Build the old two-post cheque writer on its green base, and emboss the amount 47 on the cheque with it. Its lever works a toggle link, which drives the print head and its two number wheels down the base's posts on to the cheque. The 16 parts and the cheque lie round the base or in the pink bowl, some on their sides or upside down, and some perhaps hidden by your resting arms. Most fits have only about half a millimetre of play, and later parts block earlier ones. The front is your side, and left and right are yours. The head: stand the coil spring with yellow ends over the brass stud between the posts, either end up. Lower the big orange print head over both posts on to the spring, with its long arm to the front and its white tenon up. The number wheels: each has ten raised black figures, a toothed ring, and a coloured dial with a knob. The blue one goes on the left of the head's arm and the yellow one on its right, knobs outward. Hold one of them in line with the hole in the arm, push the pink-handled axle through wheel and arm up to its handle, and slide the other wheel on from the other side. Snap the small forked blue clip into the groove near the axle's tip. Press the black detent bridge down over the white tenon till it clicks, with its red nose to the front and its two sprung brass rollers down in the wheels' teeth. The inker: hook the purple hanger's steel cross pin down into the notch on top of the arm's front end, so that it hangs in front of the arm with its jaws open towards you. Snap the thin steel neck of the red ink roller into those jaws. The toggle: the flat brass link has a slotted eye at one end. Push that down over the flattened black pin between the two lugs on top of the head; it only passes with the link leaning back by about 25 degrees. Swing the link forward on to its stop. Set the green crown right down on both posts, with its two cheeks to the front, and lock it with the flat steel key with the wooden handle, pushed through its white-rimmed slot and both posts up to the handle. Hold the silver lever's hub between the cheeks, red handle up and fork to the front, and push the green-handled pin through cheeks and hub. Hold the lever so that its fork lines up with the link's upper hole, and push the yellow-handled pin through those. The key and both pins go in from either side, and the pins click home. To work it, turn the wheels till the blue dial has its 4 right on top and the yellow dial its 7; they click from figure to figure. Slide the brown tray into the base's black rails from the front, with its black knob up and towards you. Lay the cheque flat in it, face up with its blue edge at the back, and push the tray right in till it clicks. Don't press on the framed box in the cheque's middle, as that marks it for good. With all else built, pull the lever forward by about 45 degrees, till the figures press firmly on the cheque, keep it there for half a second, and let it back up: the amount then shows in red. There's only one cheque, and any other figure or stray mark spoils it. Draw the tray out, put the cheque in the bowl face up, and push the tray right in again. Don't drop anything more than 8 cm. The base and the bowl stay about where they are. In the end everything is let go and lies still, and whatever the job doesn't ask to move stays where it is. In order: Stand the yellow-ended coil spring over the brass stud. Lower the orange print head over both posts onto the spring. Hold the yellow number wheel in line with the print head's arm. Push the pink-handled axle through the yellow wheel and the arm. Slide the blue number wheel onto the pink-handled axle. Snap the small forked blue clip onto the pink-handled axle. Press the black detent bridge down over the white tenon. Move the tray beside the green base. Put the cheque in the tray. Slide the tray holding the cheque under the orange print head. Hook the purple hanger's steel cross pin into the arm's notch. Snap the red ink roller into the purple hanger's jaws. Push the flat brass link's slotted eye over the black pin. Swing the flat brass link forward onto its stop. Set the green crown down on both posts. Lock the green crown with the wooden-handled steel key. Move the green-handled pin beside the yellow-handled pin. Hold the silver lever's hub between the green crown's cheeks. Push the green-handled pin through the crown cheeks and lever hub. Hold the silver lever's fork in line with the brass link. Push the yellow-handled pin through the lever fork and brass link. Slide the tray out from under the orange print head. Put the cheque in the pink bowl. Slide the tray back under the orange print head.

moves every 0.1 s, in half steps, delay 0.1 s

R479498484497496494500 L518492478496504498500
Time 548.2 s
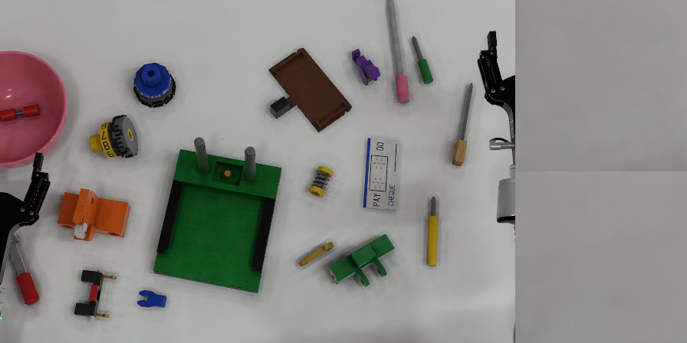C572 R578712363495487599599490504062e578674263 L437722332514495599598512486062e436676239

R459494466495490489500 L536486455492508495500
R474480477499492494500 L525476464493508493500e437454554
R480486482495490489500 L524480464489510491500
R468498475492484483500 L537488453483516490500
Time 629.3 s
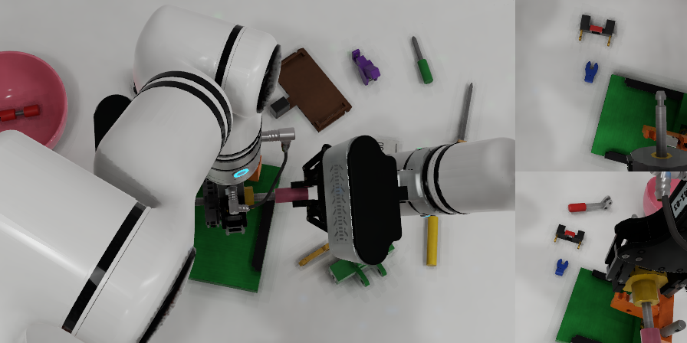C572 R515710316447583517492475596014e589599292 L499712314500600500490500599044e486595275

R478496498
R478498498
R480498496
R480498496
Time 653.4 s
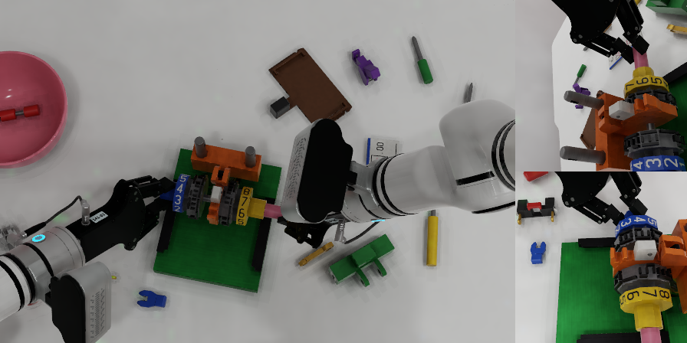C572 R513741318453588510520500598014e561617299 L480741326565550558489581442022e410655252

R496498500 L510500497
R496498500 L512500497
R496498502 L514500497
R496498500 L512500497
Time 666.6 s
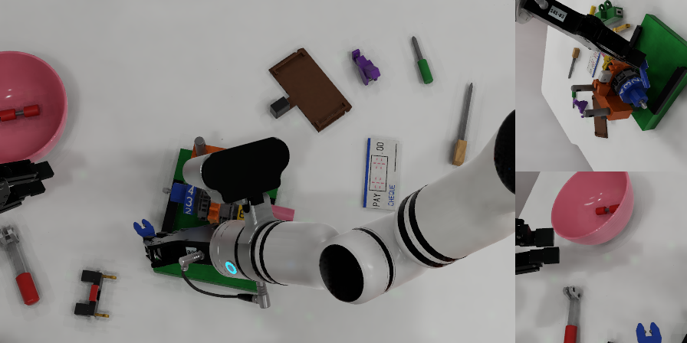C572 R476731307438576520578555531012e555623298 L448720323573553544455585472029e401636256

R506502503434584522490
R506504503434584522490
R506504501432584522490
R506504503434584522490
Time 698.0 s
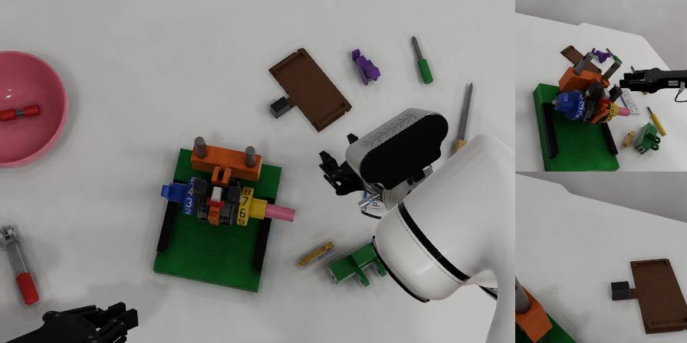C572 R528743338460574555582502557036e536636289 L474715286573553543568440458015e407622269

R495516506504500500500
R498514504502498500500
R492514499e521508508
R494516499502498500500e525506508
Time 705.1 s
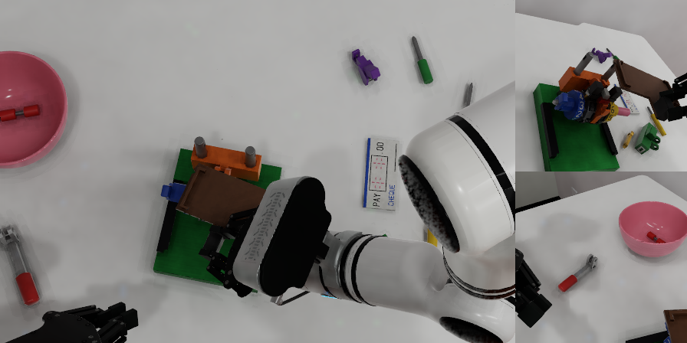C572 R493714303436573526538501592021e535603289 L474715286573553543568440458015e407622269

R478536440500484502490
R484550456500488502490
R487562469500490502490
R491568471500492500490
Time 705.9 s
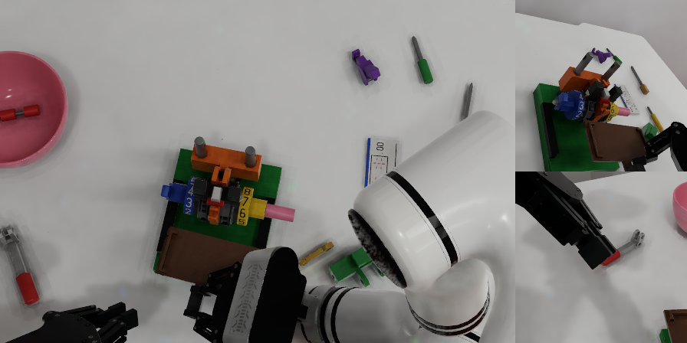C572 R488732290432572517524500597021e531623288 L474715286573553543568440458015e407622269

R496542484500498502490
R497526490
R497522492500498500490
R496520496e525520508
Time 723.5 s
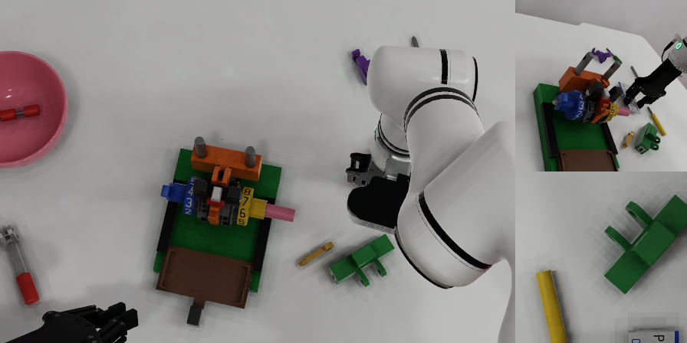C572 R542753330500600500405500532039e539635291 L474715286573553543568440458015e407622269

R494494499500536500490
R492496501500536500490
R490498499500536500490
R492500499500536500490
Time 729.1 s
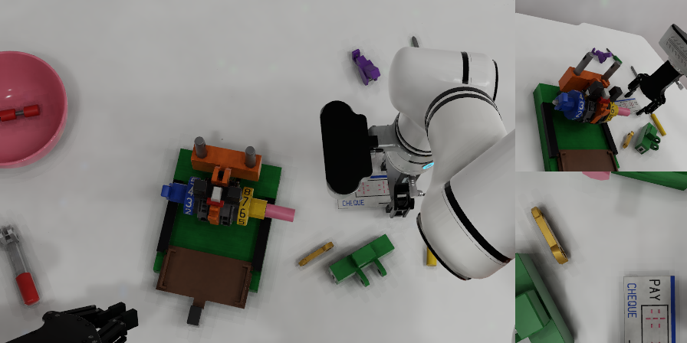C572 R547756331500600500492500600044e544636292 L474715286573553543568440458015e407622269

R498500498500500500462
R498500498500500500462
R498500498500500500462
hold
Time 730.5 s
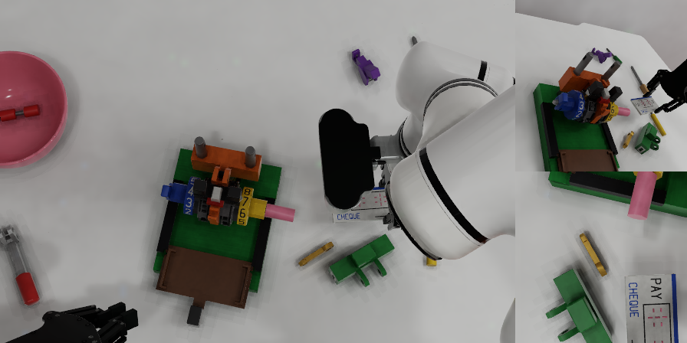C572 R543743321496600498493501600039e536618292 L474715286573553543568440458015e407622269

R476486454499508508490
R475488447499508510490
R475488449499508510490
R478488452499510510490
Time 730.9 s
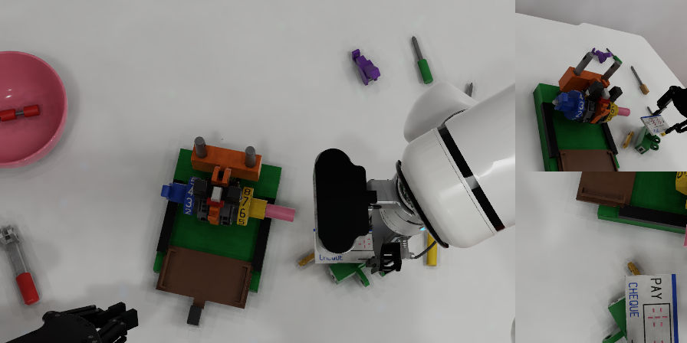C572 R538741308489599496498503600039e537610292 L474715286573553543568440458015e407622269

R475488447499510510490
R479490450499512510490
R481490450499512510490
R483490446497514510490
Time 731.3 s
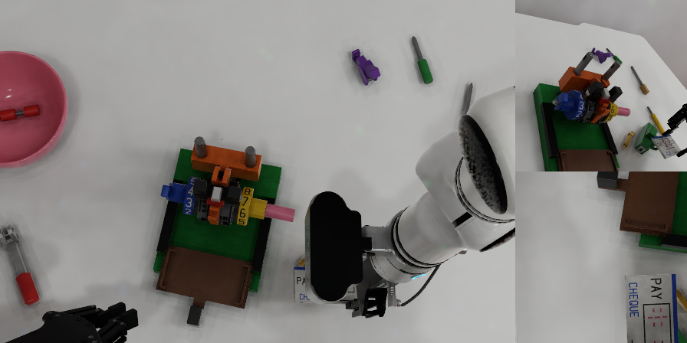C572 R531739295481598496500504600039e544605294 L474715286573553543568440458015e407622269

R487492447493514507490
R496496476500512504490e443498485
R462500494502510498490
R436504498501510494490
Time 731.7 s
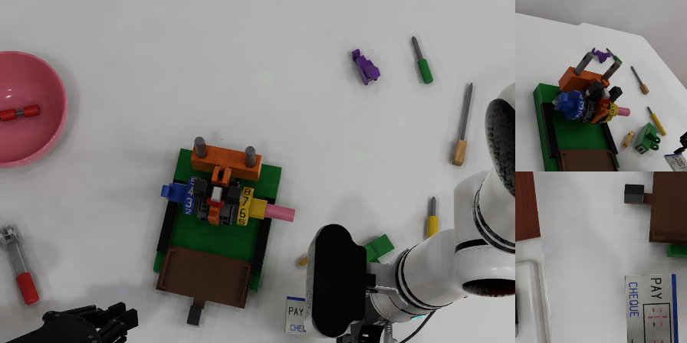C572 R529738287477597495508507599039e547605295 L474715286573553543568440458015e407622269

R429508509501506490490
R439512524502504484490
R465508525503502490490
R473508526501506488490
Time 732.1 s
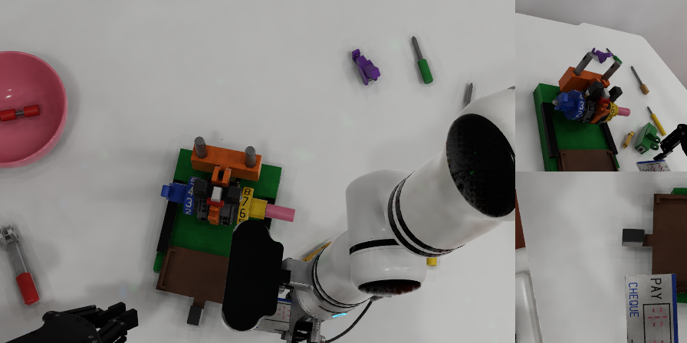C572 R514740289483599496512506599039e543607294 L474715286573553543568440458015e407622269

R455512528500508484490
R460508516499508492490
R473512511499506490490
R460510518499504488490
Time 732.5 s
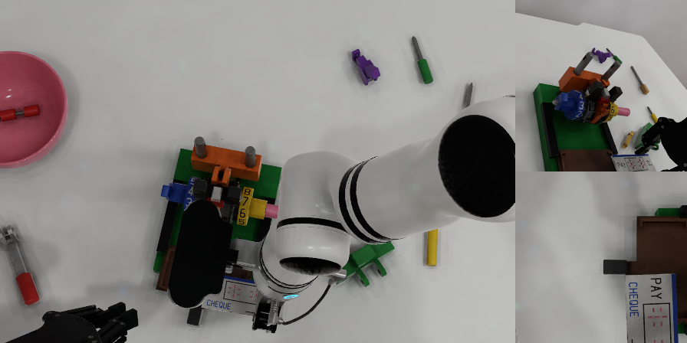C572 R507741294491600497516504599039e542613294 L474715286573553543568440458015e407622269

R454508514499504492490
R473512509499504492490
R477514510501504494490
R479512508501504494490
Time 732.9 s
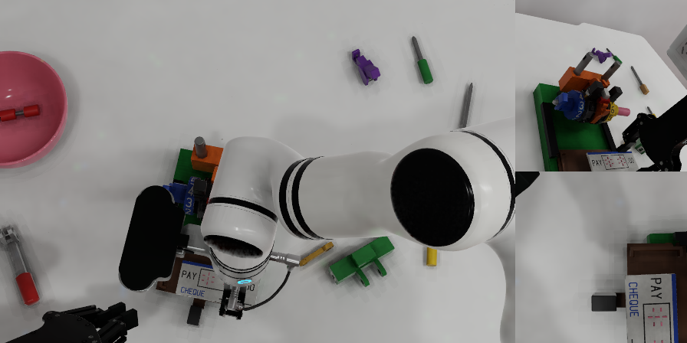C572 R499743297497600498519503598039e536620291 L474715286573553543568440458015e407622269

R484510504
R487506505
R493510505
R497512506498502498490
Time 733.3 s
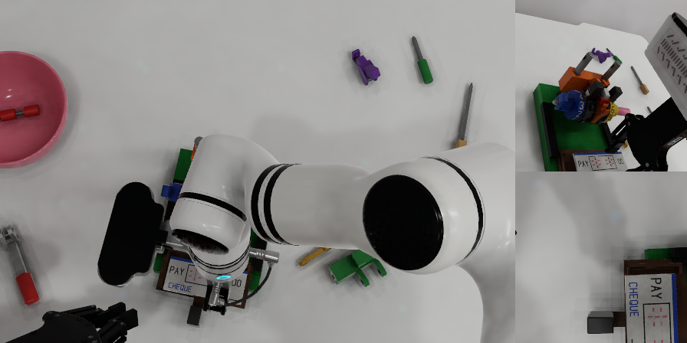C572 R496745299499600498520502598039e533625289 L474715286573553543568440458015e407622269

R498514502
R498514502
R500512502
R500506502
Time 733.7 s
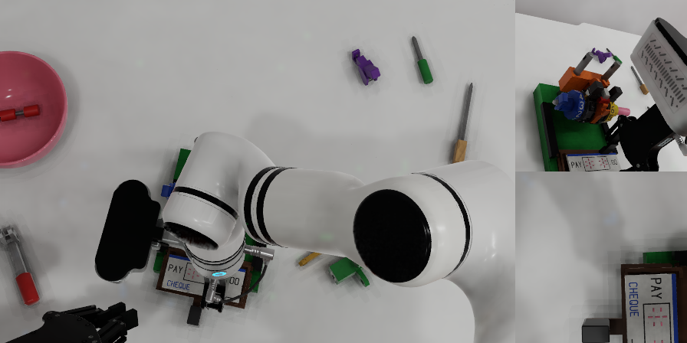C572 R495747299500600497520503598039e532629288 L474715286573553543568440458015e407622269

hold
hold
hold
R502500504
R501502508502502498490
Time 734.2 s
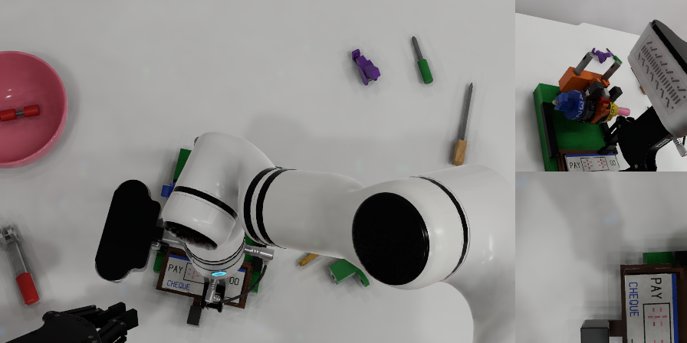C572 R495748299500600497520503598039e532630288 L474715286573553543568440458015e407622269

R501502506
hold
hold
hold
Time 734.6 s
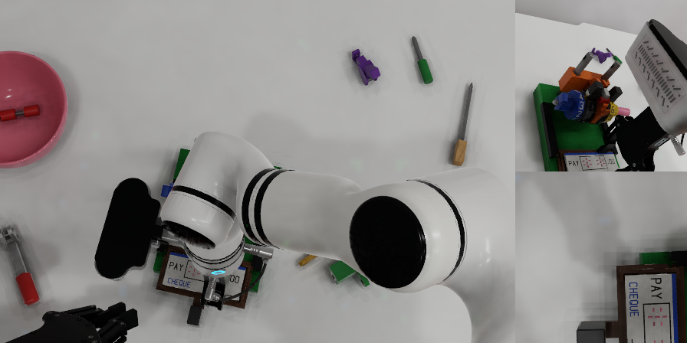C572 R495748300501600498521502598039e531630287 L474715286573553543568440458015e407622269

R502500504
R502500504
R502500504
hold
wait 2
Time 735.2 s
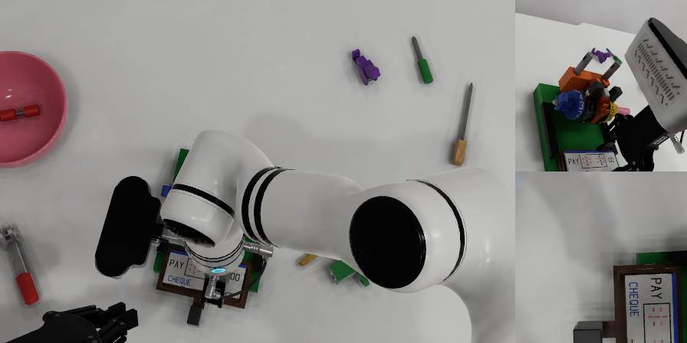C572 R495748301501600498521502598039e531630287 L474715286573553543568440458015e407622269

hold
R500502500
R500506500
R500508498
R502508498
R500500500
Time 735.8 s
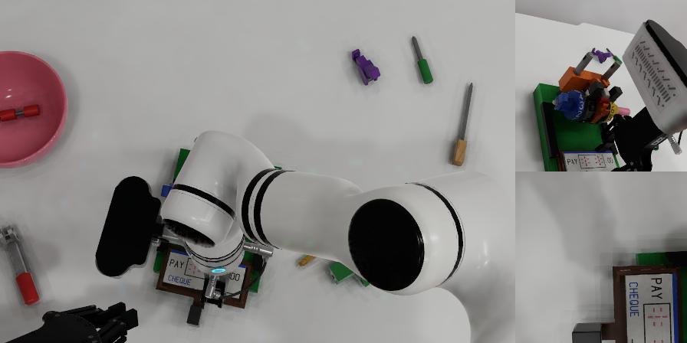C572 R495749301501600498521502598039e531631287 L474715286573553543568440458015e407622269

hold
R500498500
hold
hold
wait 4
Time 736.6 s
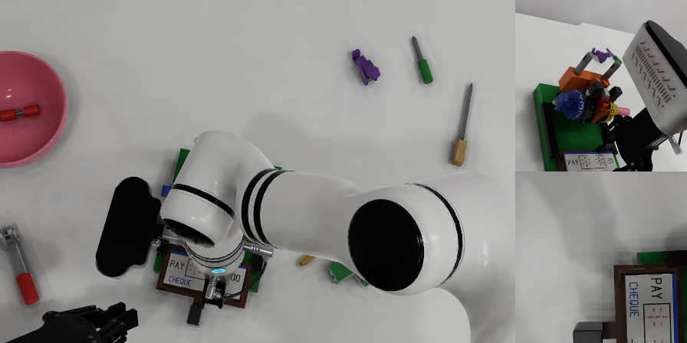C572 R495749301501600498521502598039e531631287 L474715286573553543568440458015e407622269

hold
R500496500
R500494500504500500490
R500496502
R500498504
R500500504
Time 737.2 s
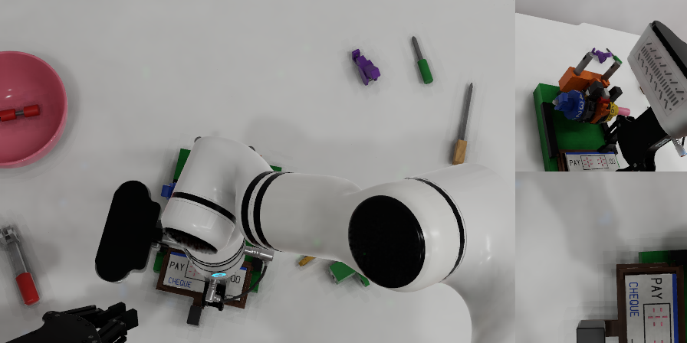C572 R495748300501600499521501598039e531629287 L474715286573553543568440458015e407622269

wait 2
R500500504
R499502506502500498490
R500502504
hold
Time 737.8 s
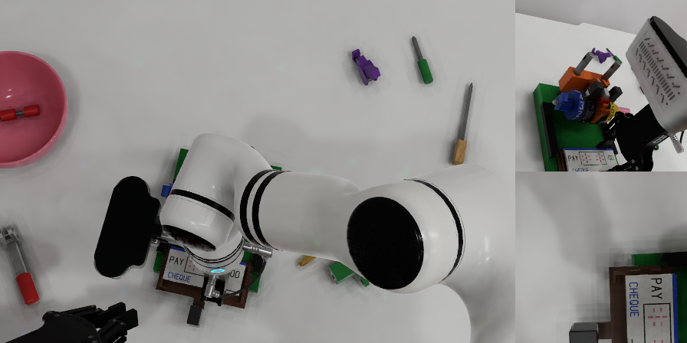C572 R495748302501600500522500598039e531629287 L474715286573553543568440458015e407622269

hold
hold
R501502492
R501502488498500500490
R501500492
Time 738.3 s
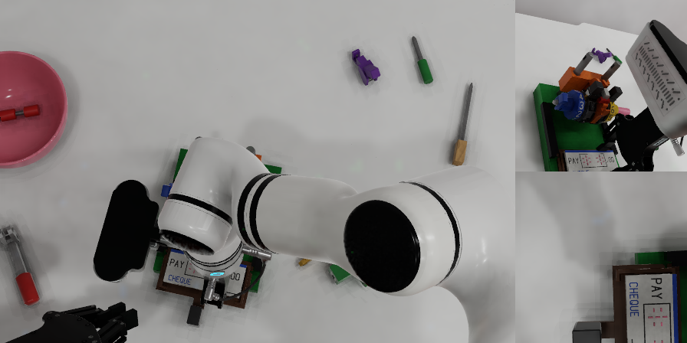C572 R495748301502600500521500598039e530629287 L474715286573553543568440458015e407622269

hold
hold
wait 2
R498502500
R498504500
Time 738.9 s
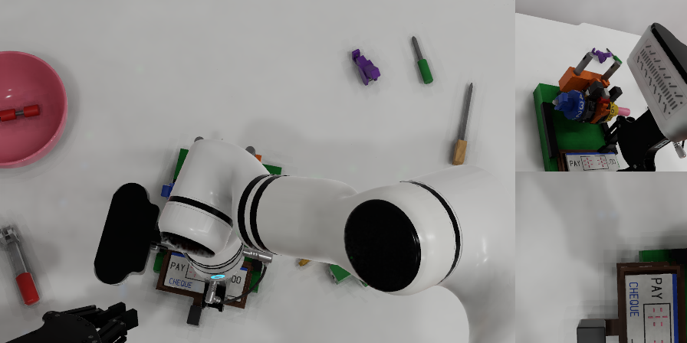C572 R495748300502600500521500598039e530629287 L474715286573553543568440458015e407622269

R500506500
R502508496
R502508496
R500508498
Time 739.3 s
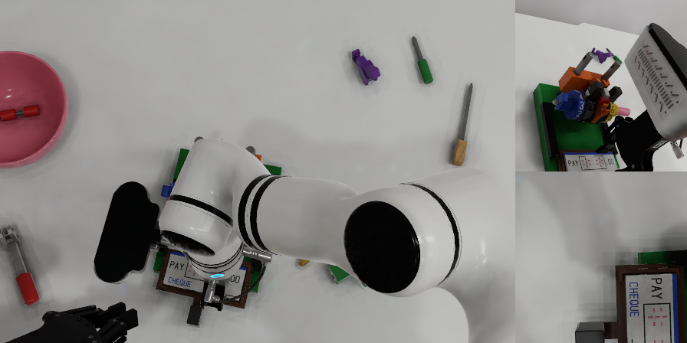C572 R495749300502600499522500598039e530630287 L474715286573553543568440458015e407622269

R500504500
R502502498
R502502496
R502502498
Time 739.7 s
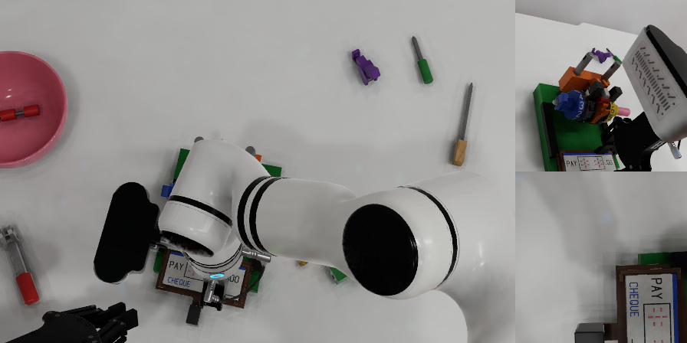C572 R495750300502600500521500598039e530631286 L474715286573553543568440458015e407622269

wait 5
R502502498500500500514
R500502498500500500507
hold
hold
hold
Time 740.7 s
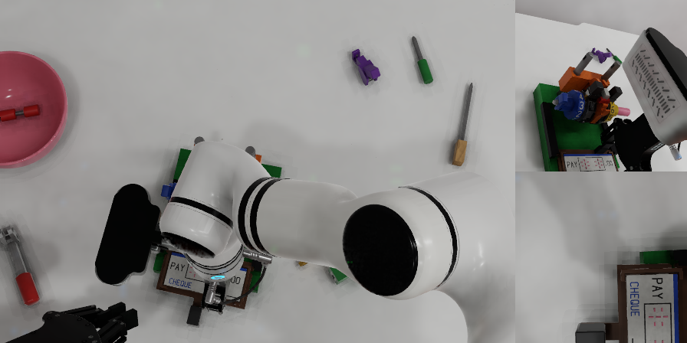C572 R495750300502600499521500598046e530630287 L474715286573553543568440458015e407622269

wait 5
R500474500
R500450498
R503430506503496506500
R507422509505492511500
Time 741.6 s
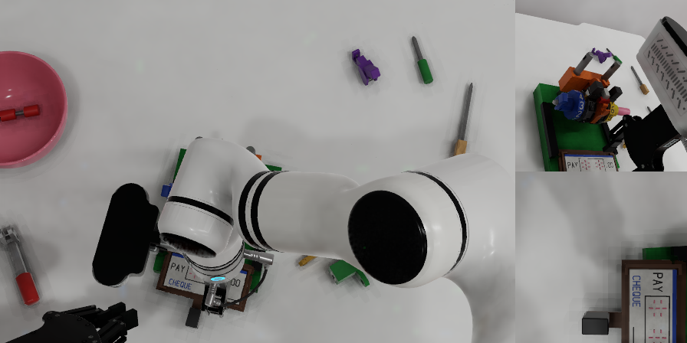C572 R496744298501600499521501598046e532624288 L474715286573553543568440458015e407622269

R529418531512486519500
R544420548515482528500
R553438553517480530500
R545456553519482532500
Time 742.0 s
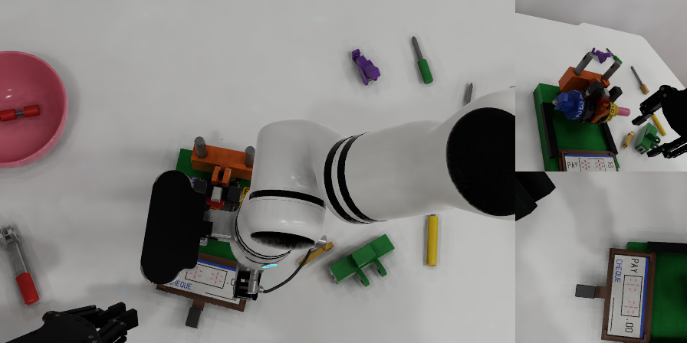C572 R503730303487599505510496599046e543605293 L474715286573553543568440458015e407622269

R548472541517480532500
R540476540519478532500
R535478533519478530500e496498498
R533480535519484532500
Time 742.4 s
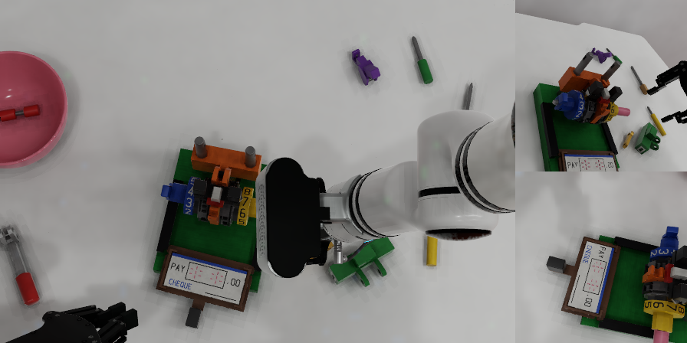C572 R514725312464592515496483598046e550596293 L474715286573553543568440458015e407622269

R543486532519484530500
R553488535519486528500
R551486537521486528500
R555486535523486528500
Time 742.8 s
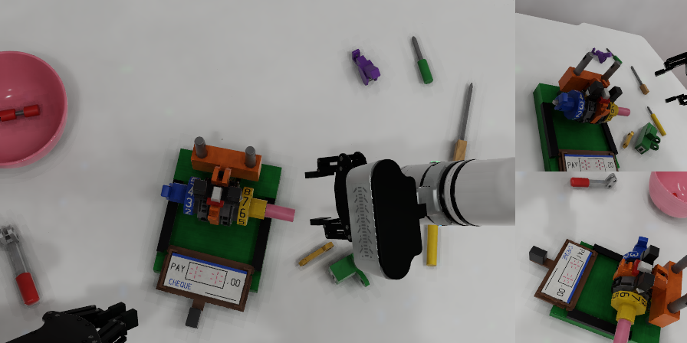C572 R522721319443579521488466593046e563603297 L474715286573553543568440458015e407622269

R557486536523488528500
R555488533522488524500
R540494520513492515500
R531492513507496509500
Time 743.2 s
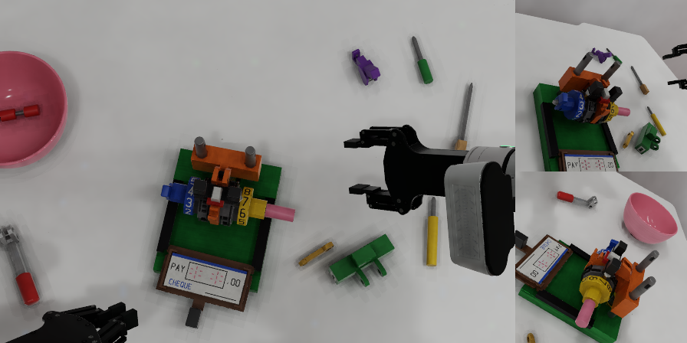C572 R532719327428564527487449585046e580615298 L474715286573553543568440458015e407622269

R527488517509496509500
R529488517507498507500
R523492510506498505500
R517492510506498505500
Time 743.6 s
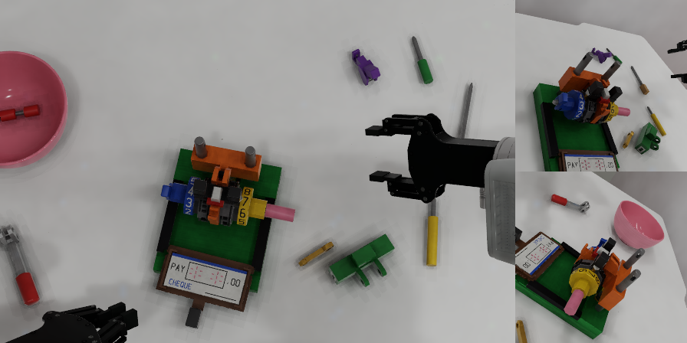C572 R537717330423558528488444582046e585619296 L474715286573553543568440458015e407622269

R517494510504498504500
R515494507
R514496505504498502500
R512496505504498504500
